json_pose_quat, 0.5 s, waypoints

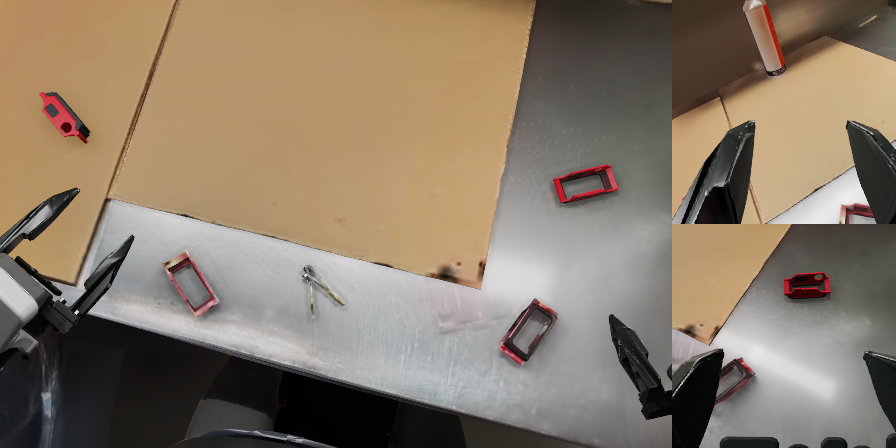R 219 -257 130, 71 36 -61, 40 -91 -7, 82. L 187 213 196, 89 -41 -20, -45 -85 -26, 50. Camera 103 4 721, 23 5 -97, 21 -98 0
{"right": {"position": [0.219, -0.257, 0.130], "rotation": [0.122, -0.880, -0.169, -0.427], "gripper": 0.082}, "left": {"position": [0.187, 0.213, 0.196], "rotation": [0.049, 0.726, -0.265, 0.632], "gripper": 0.050}}

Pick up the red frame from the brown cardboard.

{"right": {"position": [0.278, -0.242, 0.088], "rotation": [0.108, -0.883, -0.187, -0.416]}, "left": {"position": [0.215, 0.142, 0.194], "rotation": [-0.137, 0.572, -0.456, 0.668]}}
